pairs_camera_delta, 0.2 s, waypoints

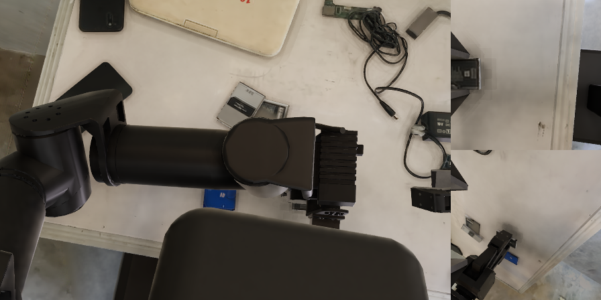R 283 53 742, -77 -2 63, -62 26 -75, 75. L 125 67 826, -2 20 98, -100 -8 -1, 34. Camera 853, 3 -19 -98

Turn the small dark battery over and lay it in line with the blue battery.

R: grip=+1 | L: position x=+0 y=+0 z=+8 rotation rx=+0.4 ry=-0.3 rz=+0.1 grip=-15
